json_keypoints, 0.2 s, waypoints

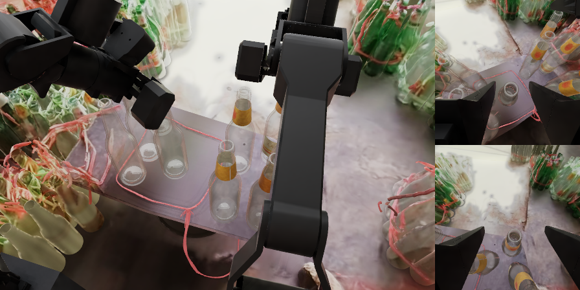R 459 -195 286, 73 6 -68, 8 -100 0, 86. L 350 24 280, 58 -35 -73, -50 -86 1, 48. Camera -13 -195 696, 55 16 -82, 29 -96 0
{"right": {"points": [371.2, -201.8, 368.1, 454.9, -142.3, 286.5, 462.9, -247.9, 286.4]}, "left": {"points": [279.7, 66.5, 367.2, 332.8, -4.9, 280.0, 366.9, 53.5, 279.1]}}

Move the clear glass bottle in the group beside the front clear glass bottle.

{"right": {"points": [371.3, -202.2, 368.5, 453.8, -141.8, 286.3, 463.1, -247.4, 286.4]}, "left": {"points": [283.8, 64.1, 345.8, 337.0, -7.4, 258.6, 371.1, 51.0, 257.8]}}
